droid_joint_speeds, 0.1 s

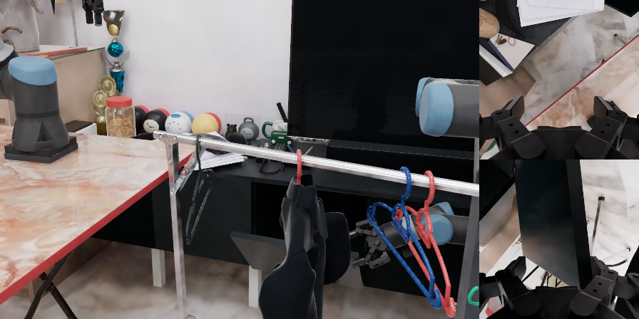R joints -180 8 124 -209 -28 37, 229 -247 437, -10 88 -45, -75 -37 -55, 79. L joints -205 -118 117 -89 -90 19, 325 594 1061, 0 0 -100, -69 -72 0, 85. Camera -1286 -336 1213, 91 26 -32, 27 -96 0

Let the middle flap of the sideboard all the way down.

[-0.07, -0.02, -0.15, 1.13, 0.19, -1.31, 0.07, 0.00, 0.00, 0.00, 0.00, 0.00, 0.00, 0.00]
